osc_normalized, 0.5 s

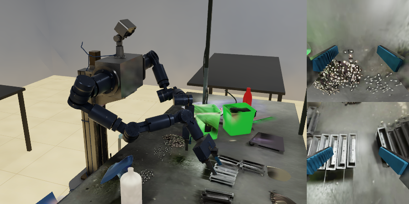R 732 -228 96, 57 -3 -82, -6 -100 0, 92. L 497 67 26, 1 0 -100, 7 -100 0, 80. Base. Camera 935 -1523 911, -37 86 -34, 92 39 0

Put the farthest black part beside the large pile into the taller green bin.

[0.000, 0.000, 0.000, 0.000, 0.000, 0.000, -0.99, 0.004, -0.010, -0.024, 0.011, 0.001, 0.037, -0.72, 0.000, 0.000, 0.000]
